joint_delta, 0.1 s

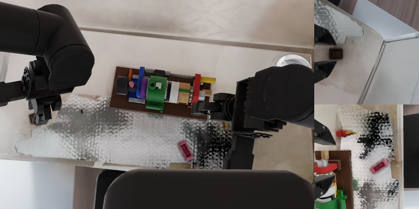R joints -125 -24 153 -140 5 20 25, 282 -72 116, 12 19 -98, 5 98 19, 60. L joints 78 144 40 -109 -76 -72 -20, 252 359 59, -20 44 -88, 91 41 0, 31. Camera 135 36 855, 21 2 -98, 9 -100 0

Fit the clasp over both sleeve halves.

R500500500500500500500501 L497510473502488522511498
